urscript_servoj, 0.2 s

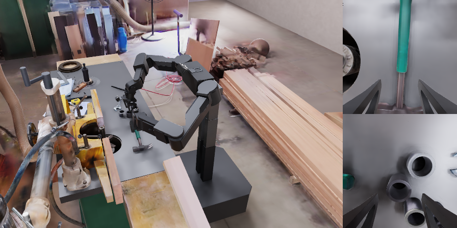R joints -74 52 92 -116 -88 -56 64, 518 -236 67, 17 3 -98, 15 -99 -1, 65. L joints 71 -37 -83 96 71 -32 -60, 524 63 87, 1 -45 -89, -100 2 -2, 57. Torso joints 100. Base. Camera 831 1559 1249, -28 -78 -56, -94 33 0
servoj([-1.2945, 0.9010, 1.6063, -2.0254, -1.5442, -0.9770, 1.1149]) # right
rq_move(89) # right
servoj([1.2366, -0.6422, -1.4408, 1.6734, 1.2424, -0.5660, -1.0392]) # left
rq_move(111) # left
set_torso([0.100])
set_base([0.000, 0.000, 0.0000])

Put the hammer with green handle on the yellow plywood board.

servoj([-1.2790, 0.9002, 1.6096, -2.0157, -1.5441, -0.9748, 1.0999]) # right
rq_move(86) # right
servoj([1.2418, -0.6342, -1.4444, 1.6607, 1.2462, -0.5890, -1.0537]) # left
rq_move(112) # left
set_base([0.000, 0.000, -0.0001])
